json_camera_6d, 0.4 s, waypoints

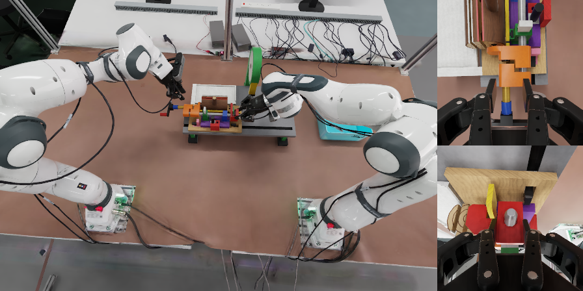R 90 -152 1061, -72 24 65, -1 93 -37, 37. L -167 -231 992, 38 43 82, -7 89 -44, 33. Camera 1113, 1 -41 -91
{"right": {"position": [0.090, -0.152, 1.061], "rotation": [0.694, 0.273, 0.667, -0.015, 0.931, -0.365], "gripper": 0.037}, "left": {"position": [-0.167, -0.231, 0.992], "rotation": [0.921, -0.117, -0.372, -0.065, 0.895, -0.442], "gripper": 0.033}}

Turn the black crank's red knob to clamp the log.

{"right": {"position": [0.073, -0.154, 1.064], "rotation": [0.694, 0.284, 0.661, -0.014, 0.924, -0.381], "gripper": 0.000}, "left": {"position": [-0.282, -0.192, 1.009], "rotation": [0.829, -0.203, -0.521, -0.033, 0.913, -0.408], "gripper": 0.033}}
